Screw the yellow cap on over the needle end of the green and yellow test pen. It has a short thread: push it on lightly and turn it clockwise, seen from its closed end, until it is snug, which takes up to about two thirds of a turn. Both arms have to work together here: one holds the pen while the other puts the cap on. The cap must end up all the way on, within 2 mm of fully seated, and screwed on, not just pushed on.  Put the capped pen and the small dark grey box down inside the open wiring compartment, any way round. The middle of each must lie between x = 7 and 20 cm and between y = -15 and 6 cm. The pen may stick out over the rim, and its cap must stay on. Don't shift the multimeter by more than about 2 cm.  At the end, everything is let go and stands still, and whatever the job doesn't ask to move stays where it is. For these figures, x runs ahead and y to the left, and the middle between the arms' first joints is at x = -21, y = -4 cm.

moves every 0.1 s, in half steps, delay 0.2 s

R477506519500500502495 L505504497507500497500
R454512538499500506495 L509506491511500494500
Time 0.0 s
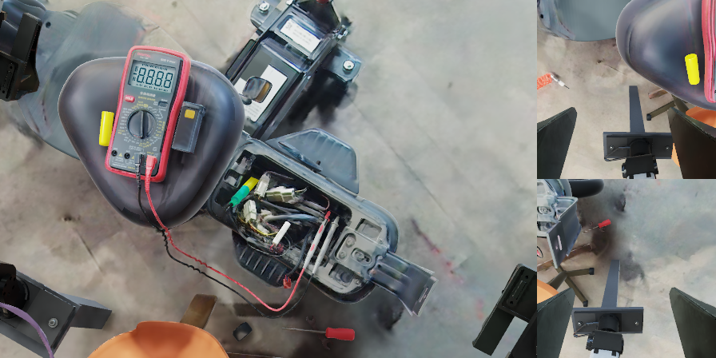C574 R573677251521590539589499454087 L417673334522587543589500455087

R438516551501502508500 L509504483516498490500
R458512540501508506500 L507494479515498492500
R458514540501512508495 L509492477516500490491
R453514545499512508495 L513498482518500491491
R439518556501510508500 L513504480518498491495
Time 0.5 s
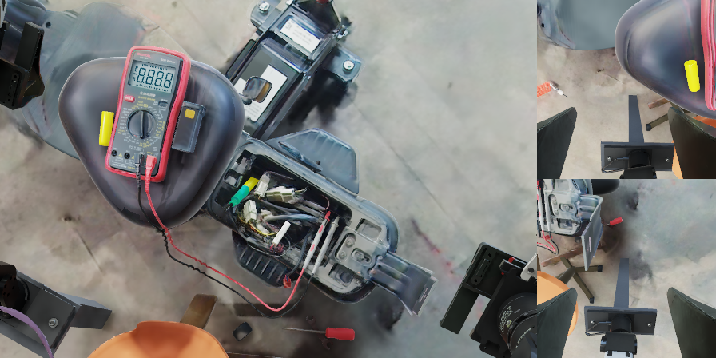C574 R563679258516591539590502457082 L418675334524583550590500456085

R457514542501510506500 L509500481511498492500
R458512540501512506495 L507498481513498492500
R453516545499512506495 L510500485516498490500
R441520558499510508500 L513504480518498489500
R459514544501510506500 L509500483513498492500
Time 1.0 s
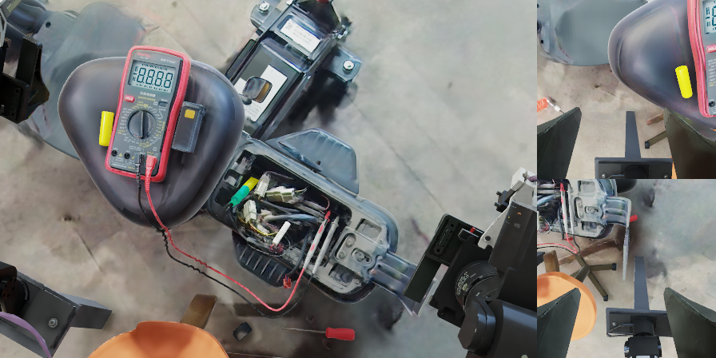C574 R552682266512592537590506456075 L420677332529576558589500455078

R463512545503512507494 L507500483513498492492
R456512550503510507494 L510502485516498490492
R443520558501508508500 L511506481518498491495
R459512546501508506500 L507502483513496492500
R462510549503510505494 L506502485513496492495
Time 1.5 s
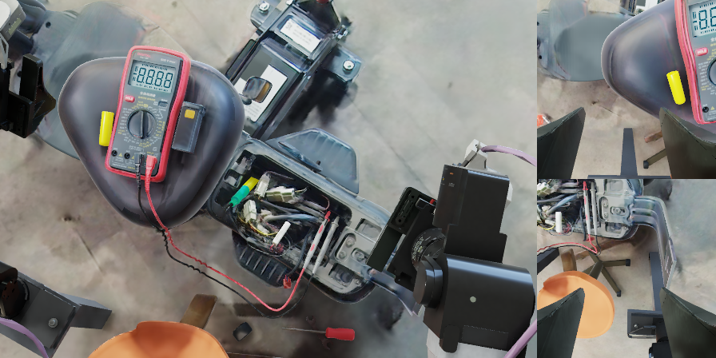C574 R541688275507594533589510455069 L423679329533568565589499455071

R457510554505510505494 L508506487513496492495
R446518565503508509500 L511510483516496490500
R460512549503508507500 L506504487511496492500
R462516549503508507494 L504504486513496492495
R456516552503506509494 L506508489515496492495
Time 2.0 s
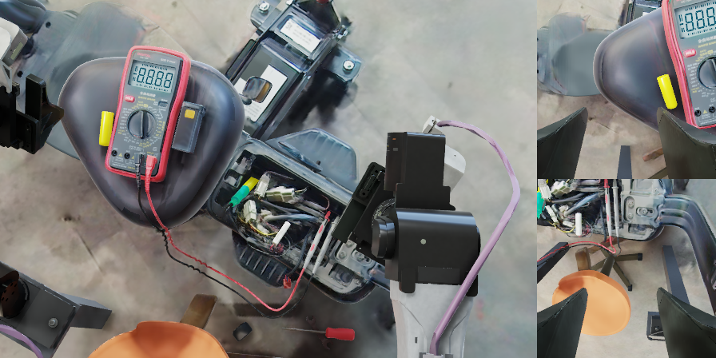C574 R532695283503596528587511452063 L425681326537559572589499455066

R444528562500506512500 L509512483518496491500
R456522550500506510500 L504506488511496492500
R454522550500506512494 L502508488511494492494
R447520555502504512494 L506510489515496492494
R438528563502504514500 L509516483518496491500
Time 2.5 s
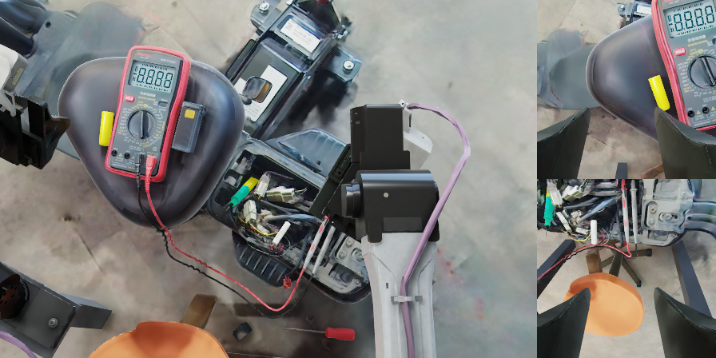C574 R525703291500597523585512449057 L427683324540550577589499455060

R448522547500504514500 L502508488513494492500
R449526545500504514494 L501510490511492492493
R446526549502504516494 L503508490516494490493
R437538555500504516500 L506520487516494490500
R450528539500504514500 L499512492511494494500
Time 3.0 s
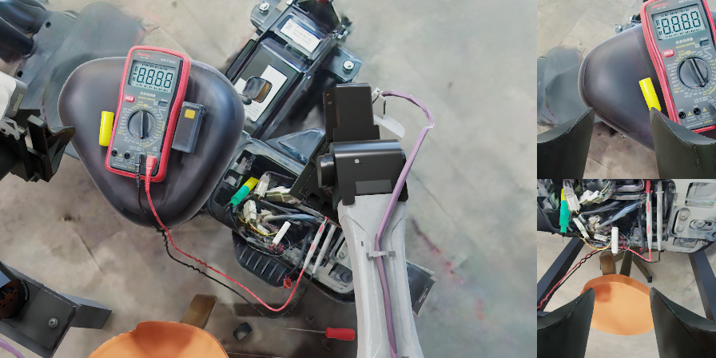C574 R517711299495598519584514447049 L430685321543538582589498454051

R450532537500504514493 L499512492513492494493
R448534537500504516493 L503512490516492490493
R441550542497504518500 L504520486518492491500
R451538531498502514500 L495512493513490494500
R451538527498504514494 L495512495513490494493
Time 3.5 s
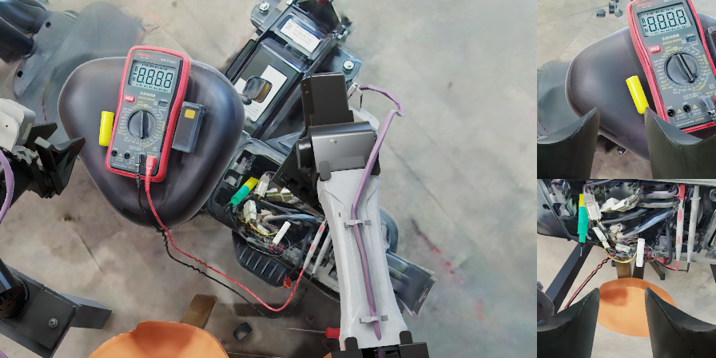C574 R509721305489598515582518445041 L433689318546527585588498453042

R451538529502504516494 L499512494516490490493
R447550528499504518500 L502518488516492490500
R455548514494502515500 L495516493511492494500
R459550504492502513494 L492512497511490496493
R463546503494502511494 L494508497511492494493
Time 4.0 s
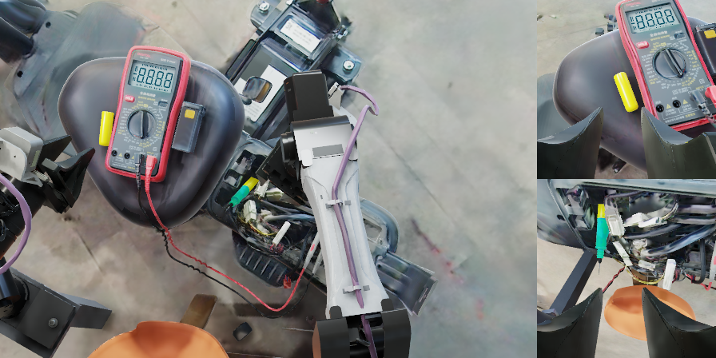C574 R501731310482597514580523444035 L436693315546516587589497454035

R465544501494502511500 L495508495511494496500
R470542498492502511500 L492508497509494497500
R472538498493502509500 L494506497508494499500
R474532498493502509500 L496504497508496499500
R476528498495502507500 L494504497506496501500
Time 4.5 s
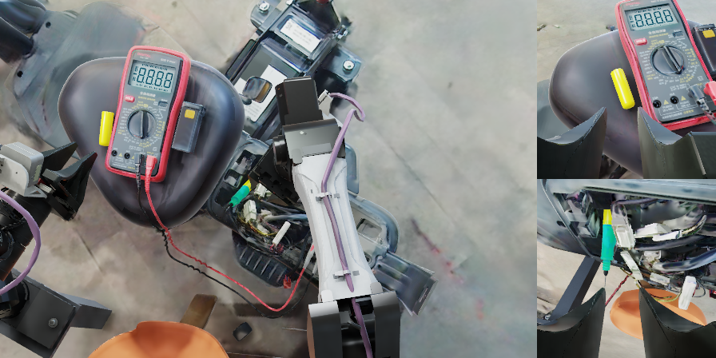C574 R497739311477597512578525442030 L436695314545509589589496456029

R476526498495500507500 L494504497506496501500
R478526499495500507500 L496502497506498499500
R478528499495500507500 L496504497506498499500
R480522499495500505500 L496502499
R482516497495500505500
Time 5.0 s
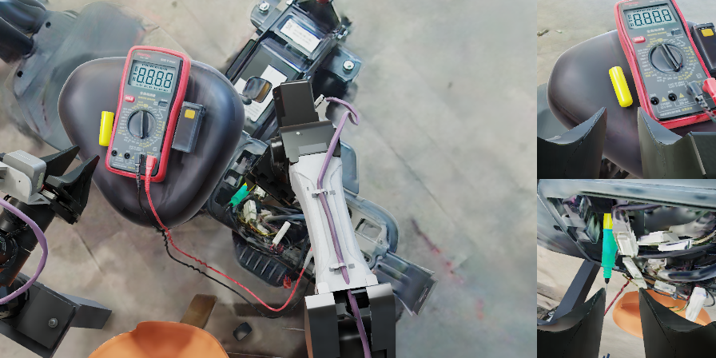C574 R495742311475596511577526442030 L437696313544506590590496456029

R482512497 L496498499
R484508498
R486508500
R486508500
R488506500
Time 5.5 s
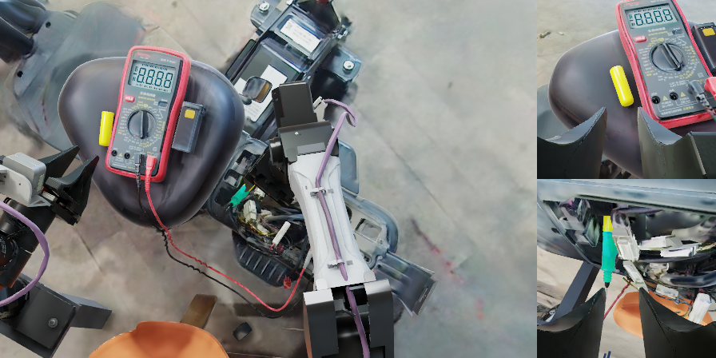C574 R494744311474596510576526441030 L437696313543505590590497457029

R492502501
R495498503
R499496504
R499496504
R500496502
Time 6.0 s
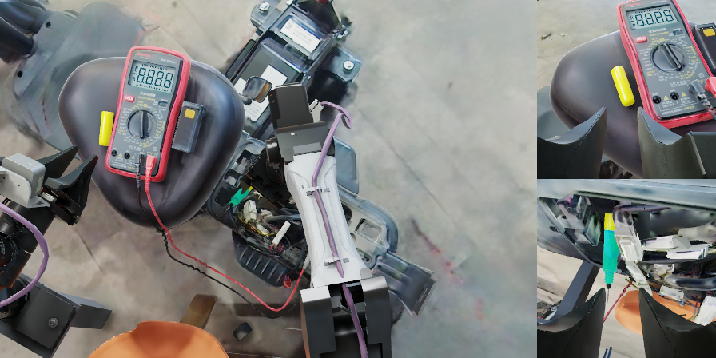C574 R493745311473596508576527441030 L436696313543504590590497457029

R499496504
R500496502
R500498502
R500498502
R500498502
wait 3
R491504505 L504510503
R481512507 L507520505502500498500
R476520509 L507528509
R478526509 L507530509
R489520506 L505522509
R497518508 L507518507501500504500
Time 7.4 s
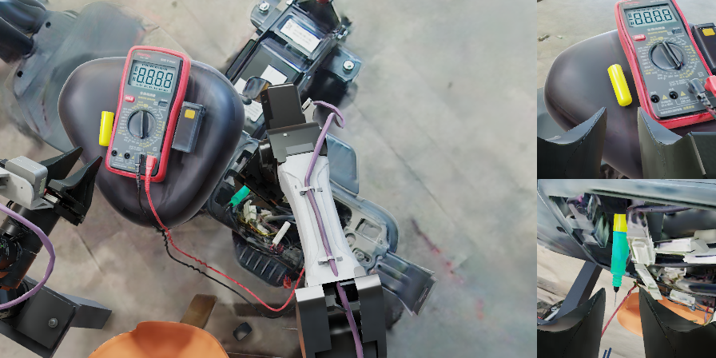C574 R490747311472596509576527442030 L437698314543502590590495457029

R499514510 L507514509
R499516508 L507516509
R499520506 L507516509501502506500
R499522506 L507514509
R499522504 L507514509501502504500
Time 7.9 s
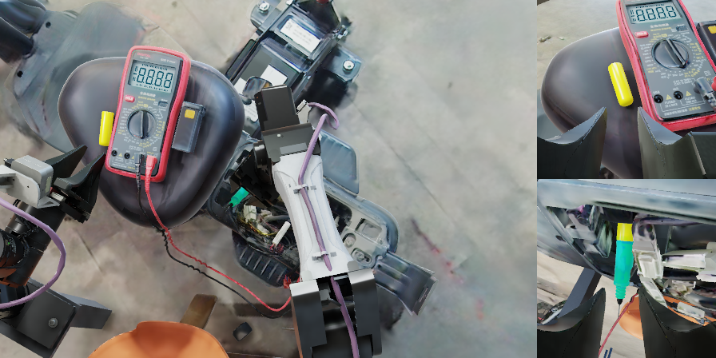C574 R488750312472596509576528441030 L438700315542500591591494458029

R500518502 L507512505
R502516502 L506512503501502506500
R504512501 L504508503501502506500
R504510501 L504506503
R504510501 L504506503
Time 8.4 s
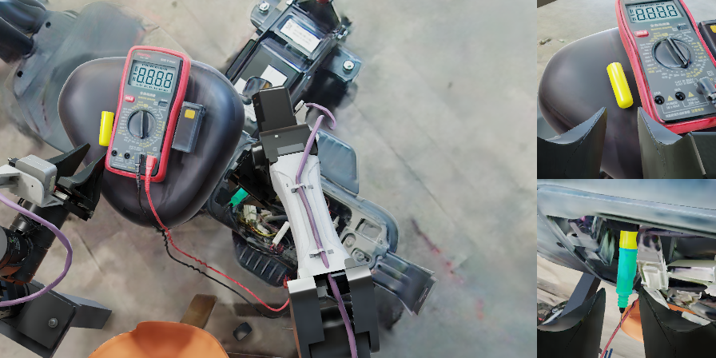C574 R487752313472595509576528441030 L439701316542499591591495458029

R504510501 L504508503
R504508501 L502506502
R504506499
R504504499
R504504499
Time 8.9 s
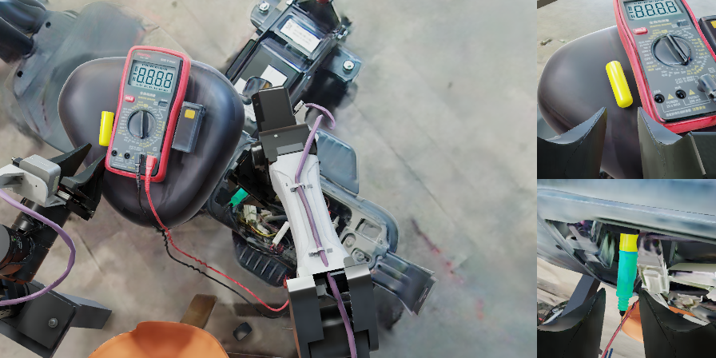C574 R487752313472595509576528441030 L439702317543499590590497457029

R504502499
R504502499
R504502499
R502502498
R502502498
R504502499
R504502499
hold
R502502498 L501498506
L502498512
L506494517
L509492518
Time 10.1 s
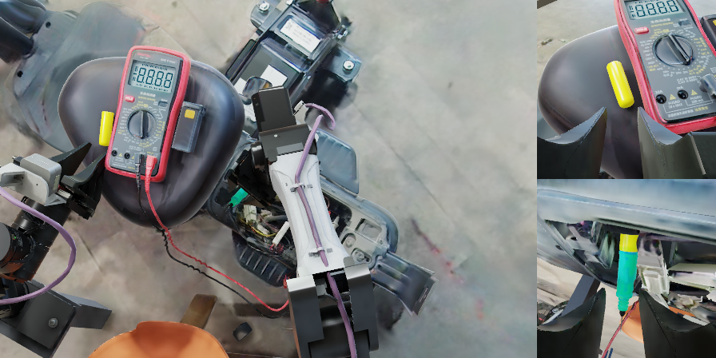C574 R487752313472595509576528441030 L439702317542500591591497458029

L510492516
L510492514
L508492511
L510492512
L510490514
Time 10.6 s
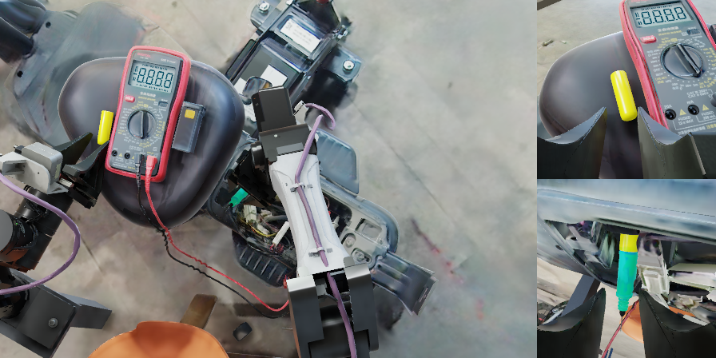C574 R487752313472595509576528441030 L439702321542499591591497458029

L508492513
L507492507
L506494503
L506494503
L506494503
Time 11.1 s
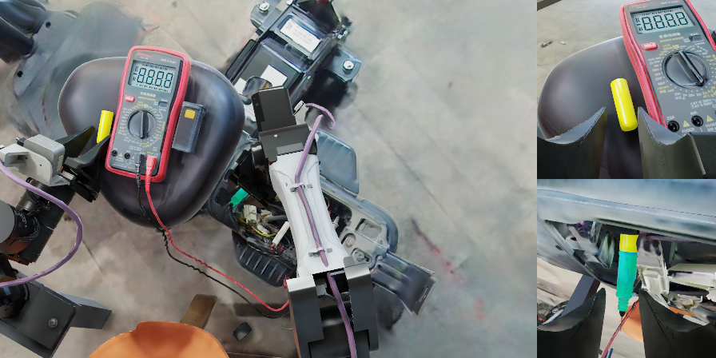C574 R487752313472596509576528441030 L440702323542499591591497458029

L504494501
L504494501
L502494500
L502494500
L502494498
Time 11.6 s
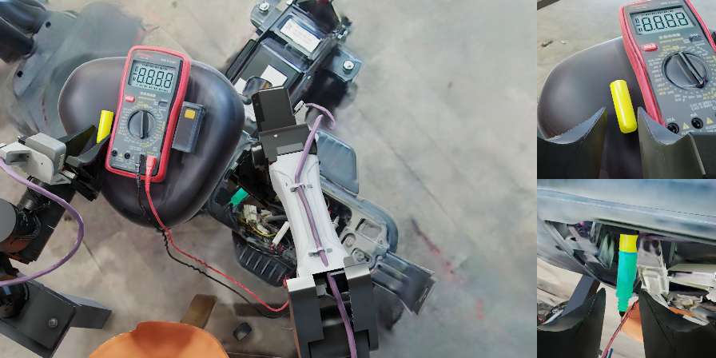C574 R487752313472596509576528441030 L440701323542500591591497458029

L502494498
L502494498
L502496498
L502496498
L500496500
L500496500
L500496500
L500496500
R497514506 L498496502
R494528511 L498496502
R496526512500500500493 L500496500500500498493
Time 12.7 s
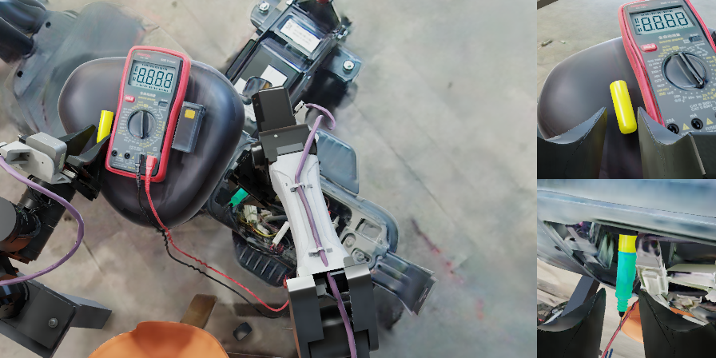C574 R487752313472596509576528441029 L440701323543500591590497457029

R497518510502500500493 L500496500500502498493
R499508510 L500496500
R498504512 L500496500
R498504512 L498496500
R498504512 L498496500
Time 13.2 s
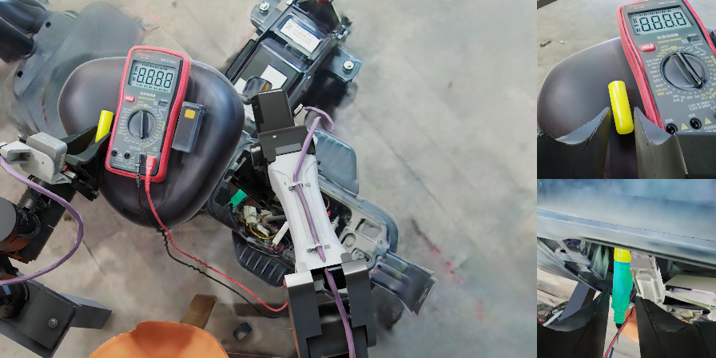C574 R487755313472596507576526440023 L440701323543500590590497457022

R498502512 L498496502
R499502510 L498496502
R499502510
R499502510
R499500508
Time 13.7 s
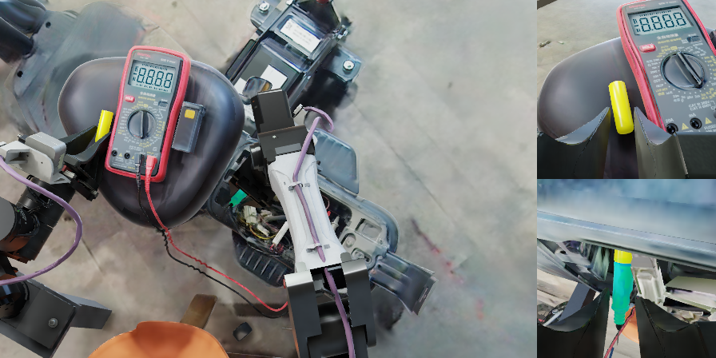C574 R487756313472596507576526440023 L440701323544500590590497456022

R499500508502500500477 L500500500500498500478
R499500508502500500477 L500500500500498500478
R498498512504500501485 L500500500500498500485
R498498512504500501485 L500502500500498500486
R496498512504498501485 L500502502500498500486
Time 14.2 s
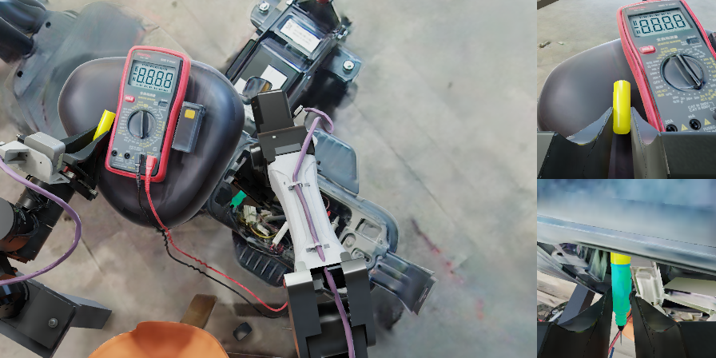C574 R487756313473596507575526440016 L440701323544500590590497456015

R490482499507506507490 L498478502497500495490
R484468487512512514490 L496454501495504493490
R478452474515518518490 L500432500494506483490
R473436466513520524490 L504424499493510477490
R472416459514516526490 L513430494488514472490
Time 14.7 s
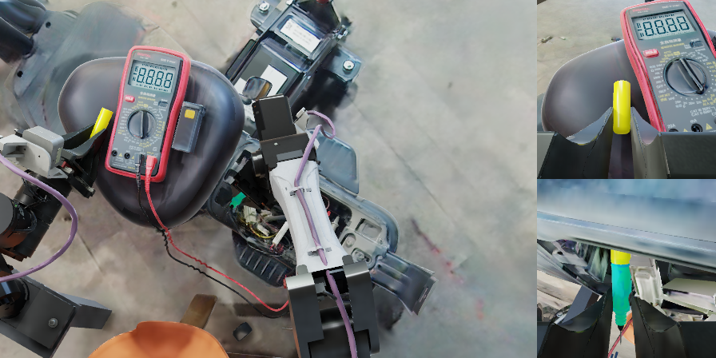C574 R487756313471595513573530438016 L439698324542502591591496458015

R472400457518514527490 L518438491485518467490
R477384462526510528490 L524438485482522461490
R484374469534508529490 L529442482478524456490
R496360475538504532490 L534444479477528454490
R508352475539502534490 L537448479475528454490
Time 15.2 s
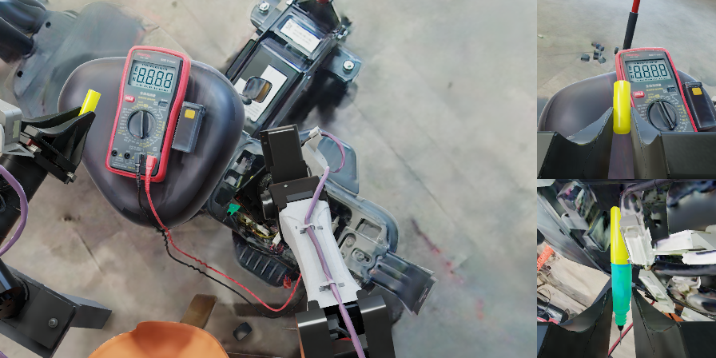C574 R486749309466588532562547437016 L439683324547501588586476454015

R518356476535500534490 L536456479474528458490
R524364473529500533490 L534464479475526462490
R518376472526498530490 L529470480479524466490
R516378474526496532490 L529472480478522468490
R515376478527494532490 L529472480478520468490
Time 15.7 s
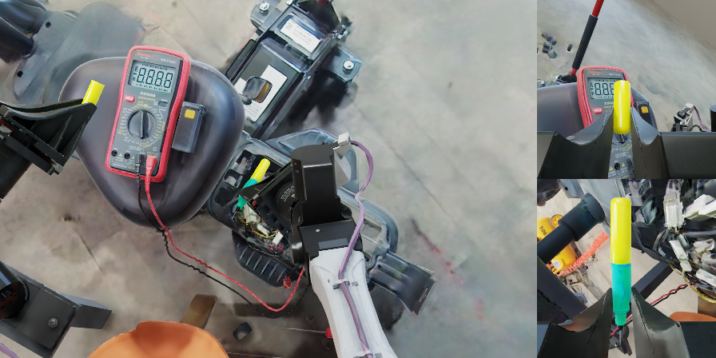C574 R491731309458574553552567447016 L443673322556497583571451450015

R517374478527492532490 L527472482480520469490
R517374480527492532490 L527474480480518469490
R515374482527492532490 L530474478480518469490
R513378484528490530490 L530474478482518469490
R510378485528490530490 L532474474482518469490
